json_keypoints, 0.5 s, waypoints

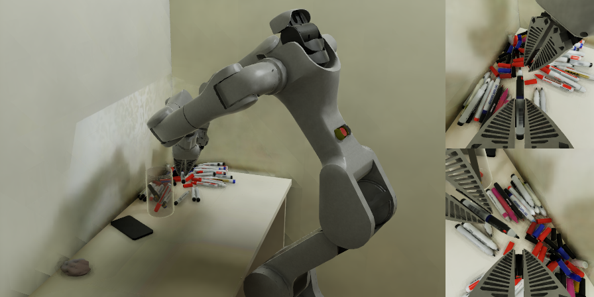R 617 -215 66, 13 32 -94, 98 -17 8, 13. L 562 -127 88, 39 -28 -88, -68 -73 -7, 15. Base. Camera -741 1300 894, 57 -74 -34, -79 -61 0
{"right": {"points": [601.6, -253.5, 178.7, 601.2, -211.8, 65.0, 633.5, -217.4, 67.6]}, "left": {"points": [514.8, -94.1, 193.7, 550.0, -140.0, 87.1, 573.5, -114.5, 89.6]}, "base": [0.0, 0.0, 0.000]}

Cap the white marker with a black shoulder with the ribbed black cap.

{"right": {"points": [604.1, -232.0, 201.9, 620.3, -193.4, 89.0, 638.4, -201.8, 90.5]}, "left": {"points": [486.2, -86.2, 184.9, 542.1, -141.0, 93.4, 549.5, -122.9, 89.3]}, "base": [0.0, 0.0, 0.001]}
